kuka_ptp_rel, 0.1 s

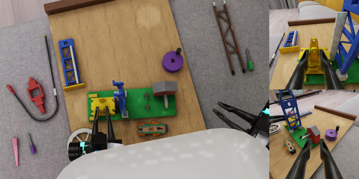R joints -15 -80 68 -21 52 -6 -36, 207 -184 152, 71 66 -25, 68 -74 0, 14. L joints 0 13 -36 5 -14 27 -13, 264 77 84, 98 -13 -17, -13 -99 -1, 16. Camera 163 17 781, 19 -4 -98, -20 -98 0

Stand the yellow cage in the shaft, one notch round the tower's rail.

R: GRIP(13.3)
L: PTP_REL {A1 0.37, A2 -0.84, A3 1.18, A4 0.18, A5 0.92, A6 -0.90, A7 0.24}
L: GRIP(0.0)
